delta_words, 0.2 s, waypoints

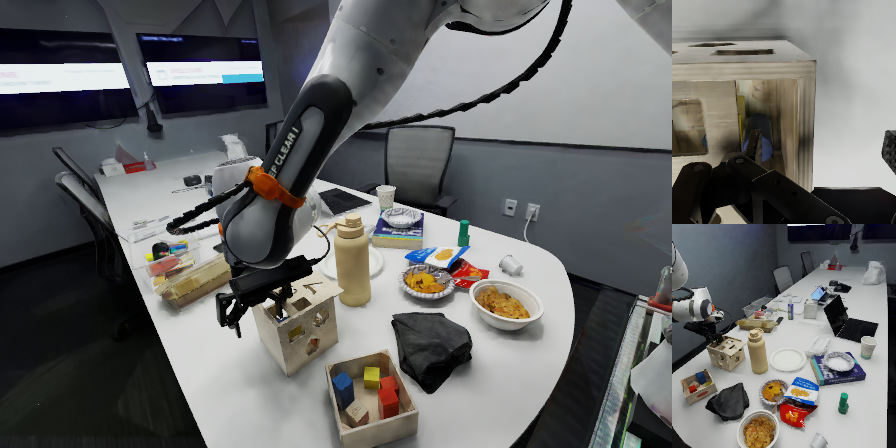R -197 430 448, -7 100 -4, -79 -8 -60, 87. Camera 542, -4 42 91, 100 9 0

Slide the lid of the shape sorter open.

R right 23 up 14 away 6 tipnear 7 ccw 1 tipleft 7
